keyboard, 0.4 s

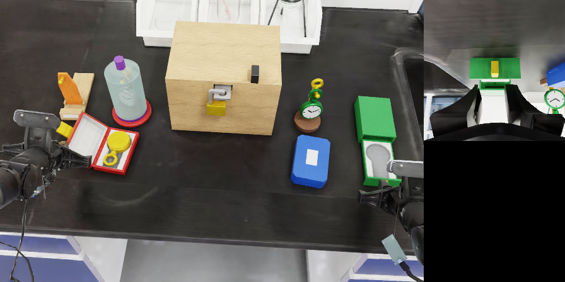R 370 754 404, 9 61 79, -99 0 12, 25. L -321 731 488, 1 67 74, -99 -10 11, 0. Camera 816, 0 82 57, 100 0 0

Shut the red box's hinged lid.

R> x1 L> a25 f19 s7 i9 e6 l4
